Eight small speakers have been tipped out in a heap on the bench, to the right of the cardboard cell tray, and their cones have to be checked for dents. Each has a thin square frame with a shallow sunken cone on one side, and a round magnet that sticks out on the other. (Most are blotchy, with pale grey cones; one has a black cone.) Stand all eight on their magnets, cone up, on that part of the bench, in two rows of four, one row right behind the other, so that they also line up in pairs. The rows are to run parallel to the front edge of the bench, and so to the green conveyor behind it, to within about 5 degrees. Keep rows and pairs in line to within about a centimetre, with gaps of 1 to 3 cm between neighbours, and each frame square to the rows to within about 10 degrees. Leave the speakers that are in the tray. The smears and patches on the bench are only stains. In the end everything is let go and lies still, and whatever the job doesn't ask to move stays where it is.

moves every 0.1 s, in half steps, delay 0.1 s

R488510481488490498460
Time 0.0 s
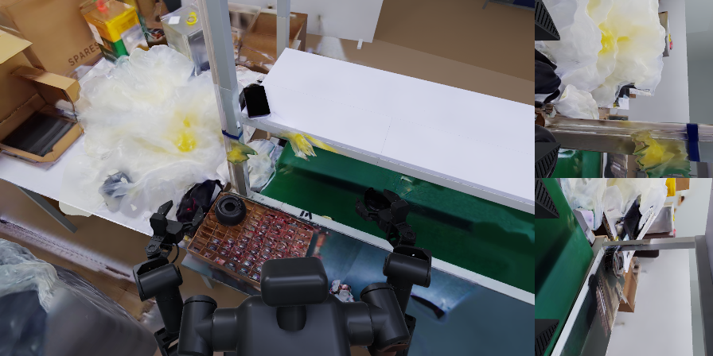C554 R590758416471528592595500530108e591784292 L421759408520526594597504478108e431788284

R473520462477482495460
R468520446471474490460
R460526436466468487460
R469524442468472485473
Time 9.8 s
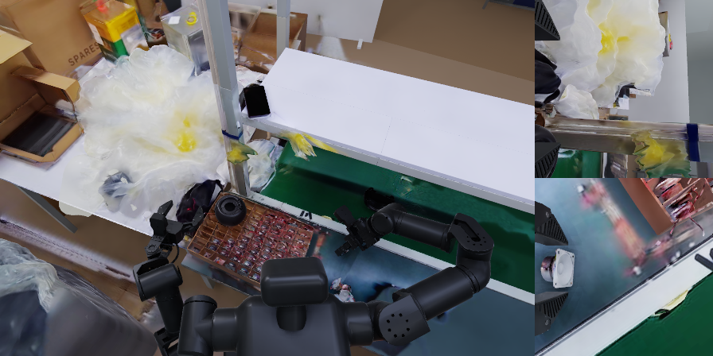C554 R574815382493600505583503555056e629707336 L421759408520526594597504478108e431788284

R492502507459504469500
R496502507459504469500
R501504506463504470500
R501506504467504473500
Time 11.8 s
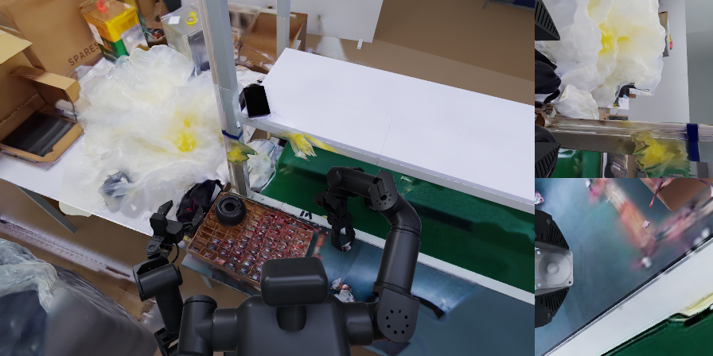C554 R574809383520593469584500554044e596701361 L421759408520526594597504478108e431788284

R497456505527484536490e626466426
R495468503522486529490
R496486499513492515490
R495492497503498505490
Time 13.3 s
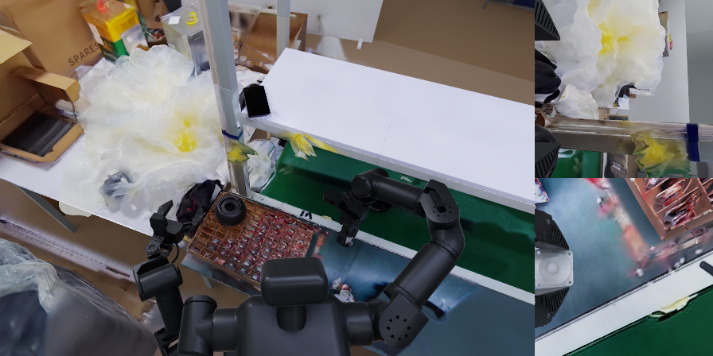C554 R574802384503599486578506563044e619697347 L421759408520526594597504478108e431788284

R502514502516490520490
R502518500522486529490
R500520502529482535490
R500520498533480538490
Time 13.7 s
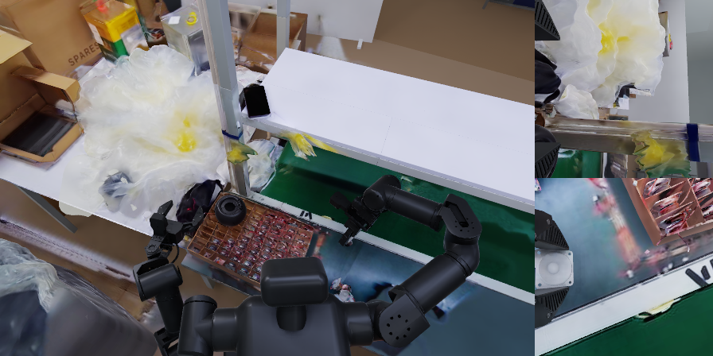C554 R575805387484599503569509572044e631704334 L421759408520526594597504478108e431788284

R499520494533480540490
R500520492531480539490
R502526490531480539490
R502528490529482537490
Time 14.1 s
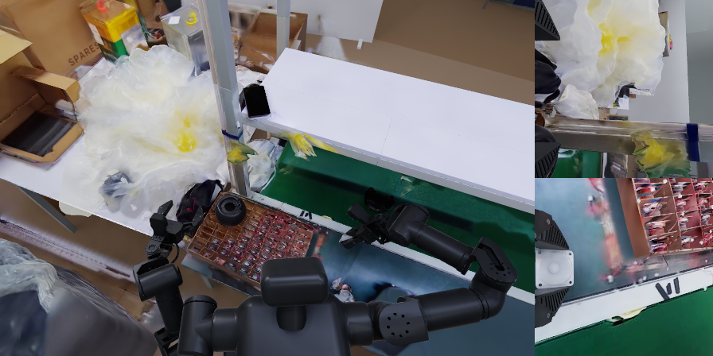C554 R574808389454586523552505585044e643715310 L421759408520526594597504478108e431788284

R507530487526484534490
R510528492519488526490
R512528490514492519490
R508526493510494510490
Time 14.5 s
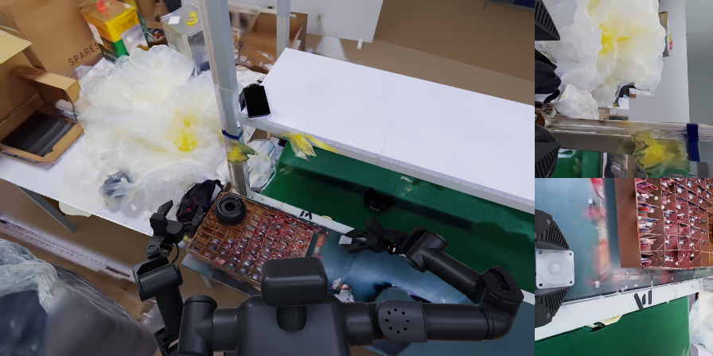C554 R574811388435569531543500590044e645719300 L421759408520526594597504478108e431788284

R506530493503496505490
R501520496
R503516496
R500510498500500500514
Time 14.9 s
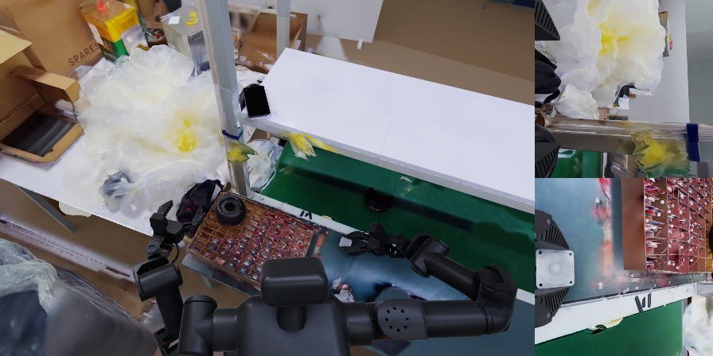C554 R575816388433567531541499591044e644719302 L421759408520526594597504478108e431788284

R500506498500500500509
R498502498498500500505
R498502498
hold
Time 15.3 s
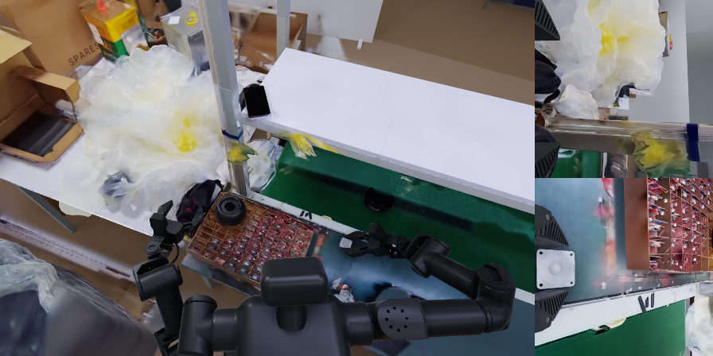C554 R576817388433568530541500591052e644719302 L421759408520526594597504478108e431788284

hold
hold
R505478495
R514460493
R506460481494500491505
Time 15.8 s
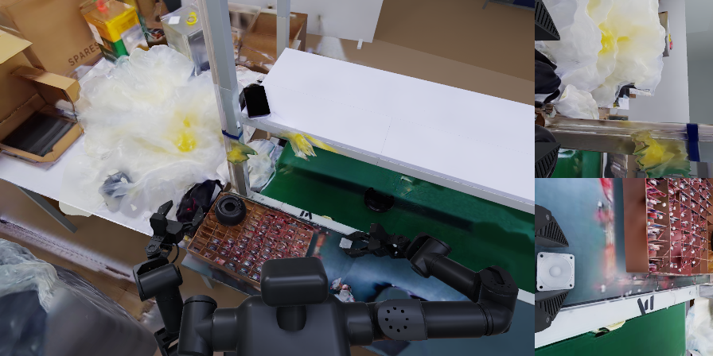C554 R577813386433568529541501591052e645720299 L421759408520526594597504478108e431788284

R491470465484498480505
R471472455478494471500
R466480450471492463500
R459480444467488460500
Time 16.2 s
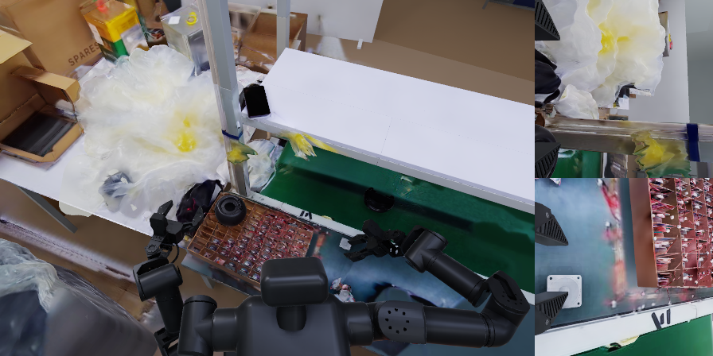C554 R574810376449585513541510591056e644717301 L421759408520526594597504478108e431788284

R460484445468488459500
R462486447468488459500
R466488448468488459500
R469492451468488459500
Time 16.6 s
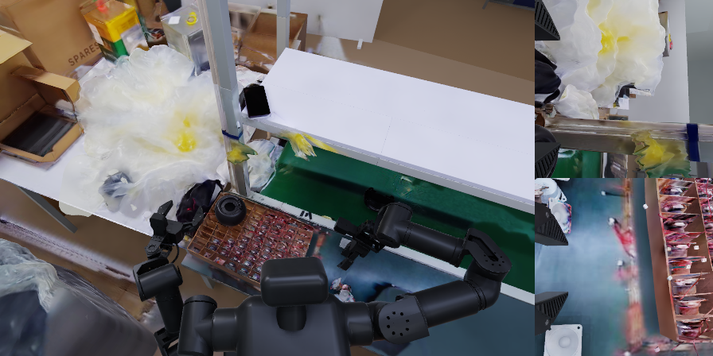C554 R567808362477596486540522589056e635709327 L421759408520526594597504478108e431788284

R468494448466490458500e383478649
R471498451467492460500e378486624
R471502455470492467500
R486510468483494476500
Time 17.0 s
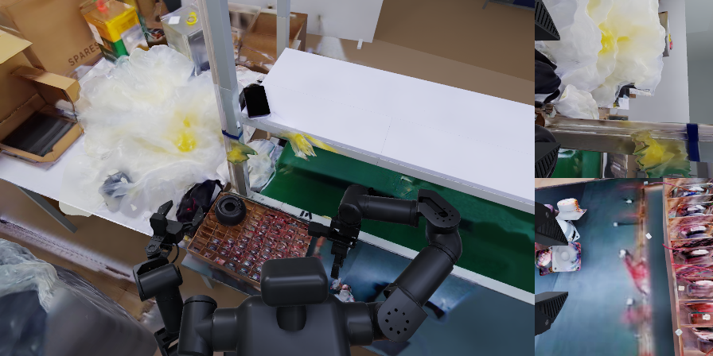C554 R560806351505592462542532585056e615704352 L421759408520526594597504478108e431788284

R496516479491496486500
R501512488495500495500e473486513
R501506496e487484505
R505500503
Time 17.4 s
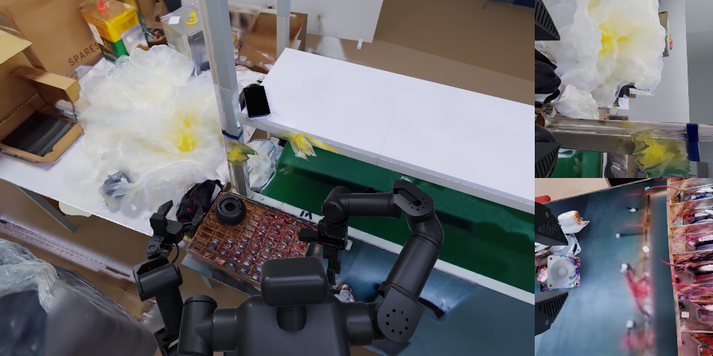C554 R559808348511590458543534584056e606702358 L421759408520526594597504478108e431788284

hold
hold
hold
R506518493
R507536487
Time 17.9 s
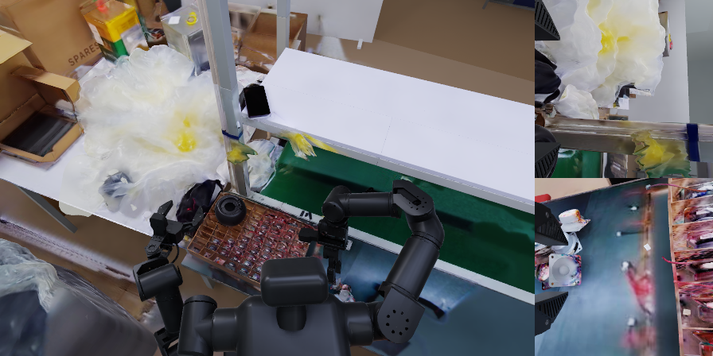C554 R559809348511591459543533584056e605702358 L421759408520526594597504478108e431788284

R508536481498498498500
R508528483e493504505
R504520491e493496503
R508514493
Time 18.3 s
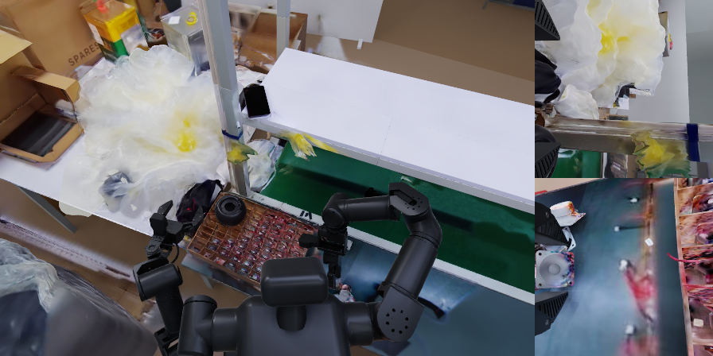C554 R561815345512590459542533584056e605704359 L421759408520526594597504478108e431788284

R503508496500500500477
R500504498500500500477
R502502500500500500483
R502500500500500500490
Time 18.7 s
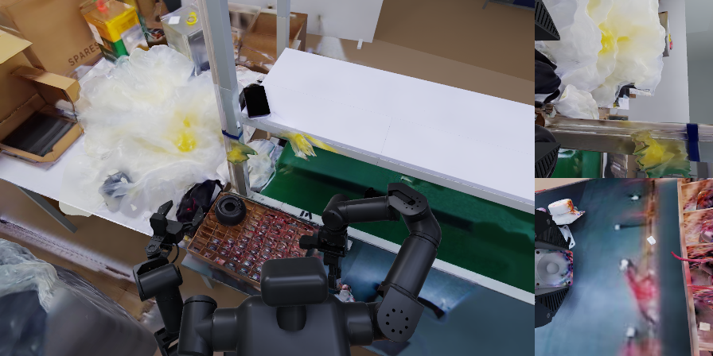C554 R561816345512590459542533584044e605703359 L421759408520526594597504478108e431788284

R502502500500500500490
R502502500500500500490
R502492500
R502482500
R501464504504500503490
R502452511507502508490
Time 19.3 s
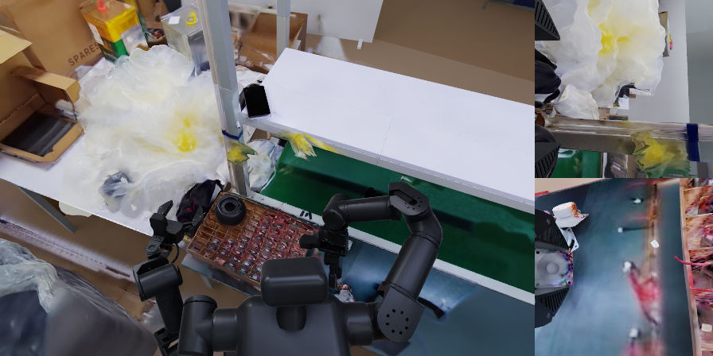C554 R561813345511590459542533585045e608701356 L421759408520526594597504478108e431788284

R506448528518504520490e575462444
R510448541528506530490e611476409
R510460539529506529490
R506472530523506525490
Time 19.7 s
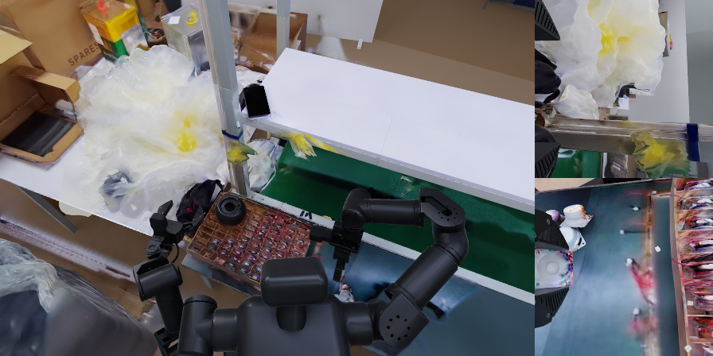C554 R563803352495596474539526588045e622698345 L421759408520526594597504478108e431788284

R501486515511502515490
R499494504
hold
hold
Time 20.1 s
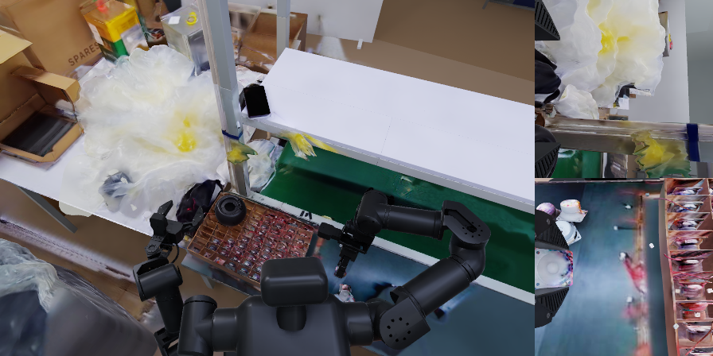C554 R563802353488597479539524589045e631700336 L421759408520526594597504478108e431788284

hold
R503508515509502508490
R508516528517504518490
R510520531521506527490
R510524533526506532490
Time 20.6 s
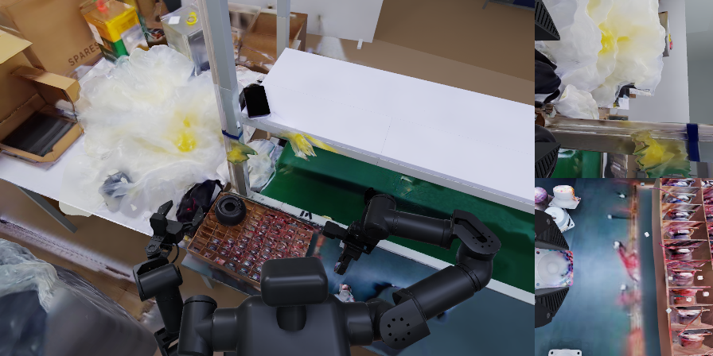C554 R565804360477597491537518591045e637706324 L421759408520526594597504478108e431788284

R512528531529508537490
R511530527531510539490
R512532523529510539490
R512534521527508538490
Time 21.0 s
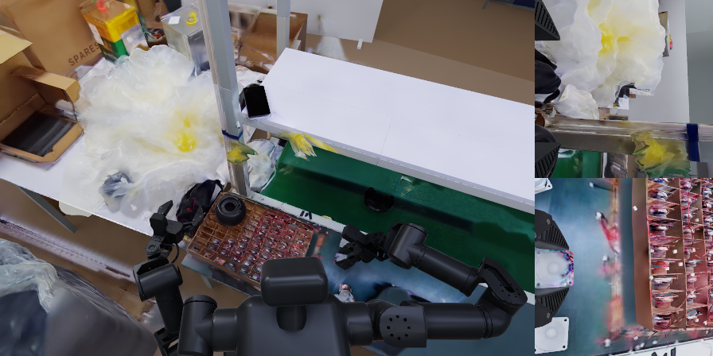C554 R566808369451586516537504593045e645720297 L421759408520526594597504478108e431788284

R517534516521508529490
R517534508512508519490e498500473
R509526506508504512490e502492502
R510528500
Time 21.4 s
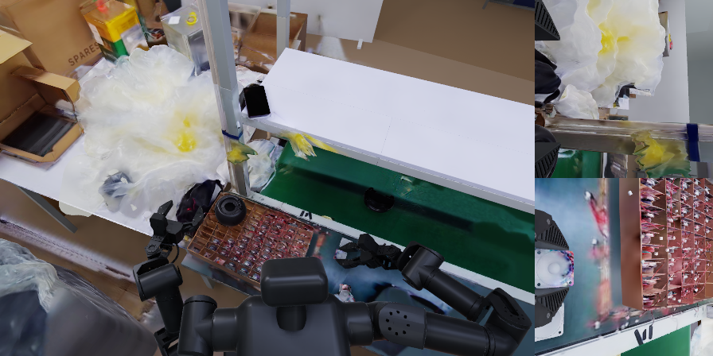C554 R568813373438573529541499591045e644723286 L421759408520526594597504478108e431788284

R506522499
R502516498
R502510498500500500514
R502504498500500500508
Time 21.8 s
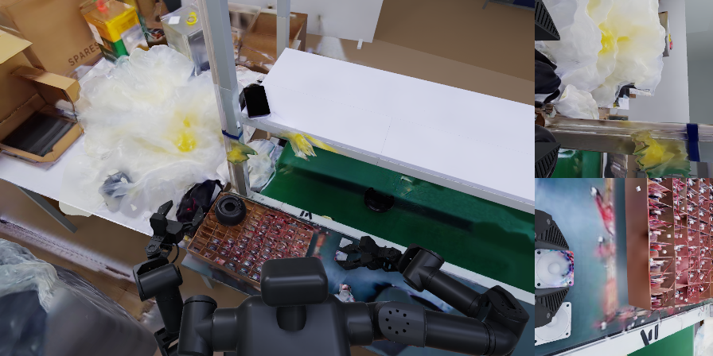C554 R568816373438573528541499591046e644723288 L421759408520526594597504478108e431788284

R502504498500502500505
hold
hold
hold
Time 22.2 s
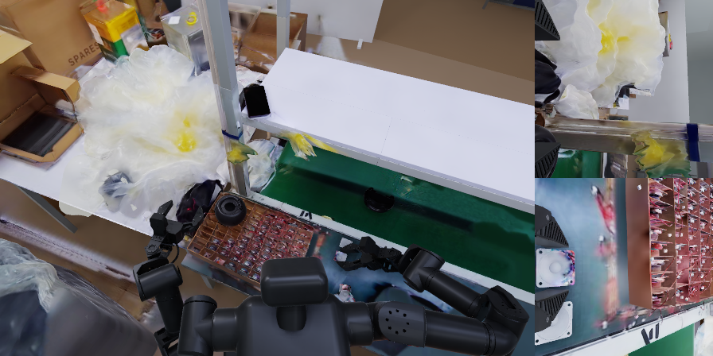C554 R569816373438573529541499591052e644723286 L421759408520526594597504478108e431788284

hold
R507484495
R511466494
R513456484508486493500
R515454468513474484500
R510466451519466477500
